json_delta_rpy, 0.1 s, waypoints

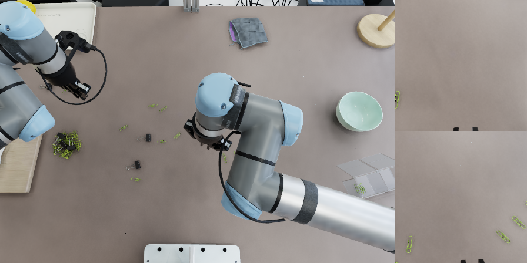R 396 -42 85, 0 0 -100, -51 -86 0, 18. L 552 339 90, 1 0 -100, -43 -90 0, 18. Camera 181 -11 785, 34 -1 -94, -1 -100 1

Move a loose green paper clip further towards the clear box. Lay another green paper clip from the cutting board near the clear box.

{"right": {"position": {"x": 23.7, "y": 93.6, "z": -15.5}, "rotation": {"roll": 0.1, "pitch": 0.0, "yaw": -6.9}, "grip": 0.20}, "left": {"position": {"x": 39.9, "y": 95.6, "z": -9.6}, "rotation": {"roll": 0.0, "pitch": 0.1, "yaw": -3.9}, "grip": 0.20}}
